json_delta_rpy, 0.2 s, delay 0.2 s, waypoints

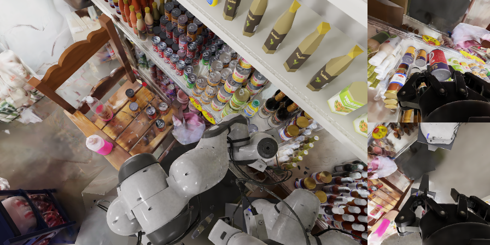R -69 -22 456, -2 9 -100, -98 -21 0, 72. L 341 -169 311, 33 -11 -94, 36 93 2, 56. Camera 72 133 1335, 30 2 -95, 8 -100 0

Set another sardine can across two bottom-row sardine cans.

{"right": {"position": {"x": -0.6, "y": 0.6, "z": 0.4}, "rotation": {"roll": -0.2, "pitch": 0.0, "yaw": -0.3}}, "left": {"position": {"x": 5.8, "y": -69.8, "z": 0.0}, "rotation": {"roll": -0.1, "pitch": 0.0, "yaw": -11.1}, "grip": 0.18}}
